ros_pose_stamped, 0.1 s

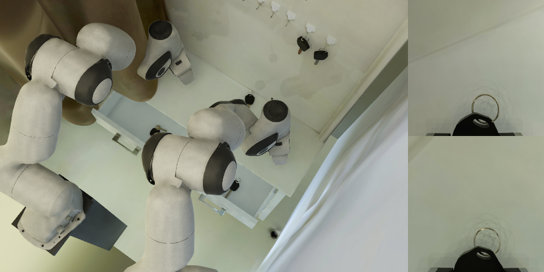R 572 -220 168, 9 -11 -99, -77 -64 0, 34. L 602 207 166, 12 -6 -99, -40 -92 1, 32. Camera 45 -295 1781, 24 16 -96, 57 -82 0
right_pose: {position: {x: 0.5724, y: -0.2200, z: 0.1680}, orientation: {x: 0.904, y: -0.421, z: 0.064, w: 0.032}}
right_gripper: {position: 0.0336}
left_pose: {position: {x: 0.6018, y: 0.2071, z: 0.1664}, orientation: {x: 0.977, y: -0.203, z: 0.066, w: 0.017}}
left_gripper: {position: 0.0315}

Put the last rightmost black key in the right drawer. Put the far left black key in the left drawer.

right_pose: {position: {x: 0.5727, y: -0.2192, z: 0.1668}, orientation: {x: 0.904, y: -0.422, z: 0.063, w: 0.028}}
right_gripper: {position: 0.0049}
left_pose: {position: {x: 0.6018, y: 0.2071, z: 0.1659}, orientation: {x: 0.977, y: -0.203, z: 0.067, w: 0.017}}
left_gripper: {position: 0.0040}
